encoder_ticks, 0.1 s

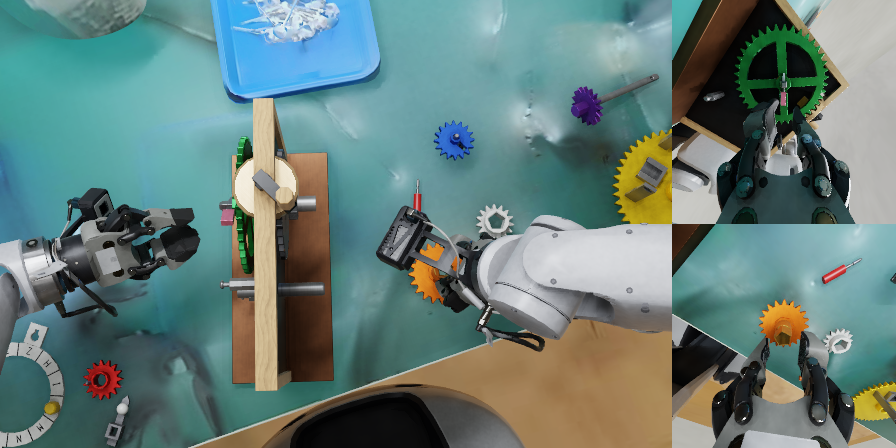R joints -34 -33 -3 -116 -32 25 52, 285 -167 55, 19 17 -97, 68 -73 1, 40. L joints 43 -53 -24 -52 -67 10 -70, 421 130 150, 6 -97 -22, 69 -12 72, 17. Camera 233 5 946, 17 -5 -98, -30 -96 0
1660,1677,2016,724,1688,2327,2643,40,2539,1449,1772,1457,1285,2165,1253,17

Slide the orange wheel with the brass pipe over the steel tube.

1652,1659,2012,750,1685,2324,2631,41,2539,1449,1772,1457,1285,2165,1253,17
